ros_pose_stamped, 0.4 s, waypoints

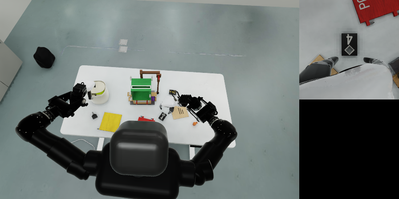R 410 -132 3, -30 18 -94, 52 86 0, 51, tips -25 128 204, -31 191 213, -39 127 163, -60 130 156, -82 134 150. L 454 340 147, -3 -12 -99, 100 0 -3, 77, tips 27 98 188, 26 206 194, 37 127 148, 58 132 141, 79 136 135. Camera -81 -48 1099, 47 2 -88, 4 -100 -1
right_pose: {position: {x: 0.4101, y: -0.1315, z: 0.0025}, orientation: {x: -0.263, y: -0.949, z: -0.047, w: 0.169}}
right_gripper: {position: 0.0515}
right_thumb: {thumb_x: -0.0255, thumb_y: 0.1275, thumb_z: 0.2037}
right_index: {index_x: -0.0309, index_y: 0.1913, index_z: 0.2127}
right_middle: {middle_x: -0.0389, middle_y: 0.1273, middle_z: 0.1629}
right_ring: {ring_x: -0.0604, ring_y: 0.1303, ring_z: 0.1563}
right_little: {little_x: -0.0815, little_y: 0.1338, little_z: 0.1502}
left_pose: {position: {x: 0.4542, y: 0.3402, z: 0.1465}, orientation: {x: 0.704, y: 0.708, z: -0.054, w: 0.030}}
left_gripper: {position: 0.0770}
left_thumb: {thumb_x: 0.0269, thumb_y: 0.0982, thumb_z: 0.1884}
left_index: {index_x: 0.0256, index_y: 0.2056, index_z: 0.1937}
left_middle: {middle_x: 0.0369, middle_y: 0.1268, middle_z: 0.1480}
left_ring: {ring_x: 0.0583, ring_y: 0.1320, ring_z: 0.1414}
left_little: {little_x: 0.0795, little_y: 0.1360, little_z: 0.1349}

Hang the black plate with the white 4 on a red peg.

right_pose: {position: {x: 0.4004, y: -0.1271, z: -0.0256}, orientation: {x: -0.255, y: -0.951, z: -0.041, w: 0.172}}
right_gripper: {position: 0.0573}
right_thumb: {thumb_x: -0.0255, thumb_y: 0.1280, thumb_z: 0.2035}
right_index: {index_x: -0.0310, index_y: 0.1908, index_z: 0.2128}
right_ring: {ring_x: -0.0603, ring_y: 0.1303, ring_z: 0.1562}
left_pose: {position: {x: 0.4544, y: 0.3404, z: 0.1467}, orientation: {x: 0.704, y: 0.708, z: -0.053, w: 0.029}}
left_gripper: {position: 0.0802}
left_thumb: {thumb_x: 0.0269, thumb_y: 0.0986, thumb_z: 0.1885}
left_index: {index_x: 0.0257, index_y: 0.2051, index_z: 0.1939}
